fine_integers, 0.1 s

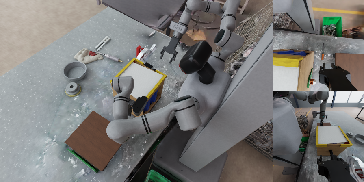R 258 -156 272, 3 64 -77, 100 -4 0, 59. L 270 242 143, -3 -2 -100, -4 100 -2, 35. Camera -27 595 1090, 31 -46 -83, -83 -56 0
25845,-15559,27193,-18572,-17896,-6778,5887,26958,24222,14251,609,-31072,313,3524

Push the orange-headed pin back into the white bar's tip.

25850,-15549,27207,-18545,-17896,-6798,5972,26482,23651,10889,-321,-31214,156,3456
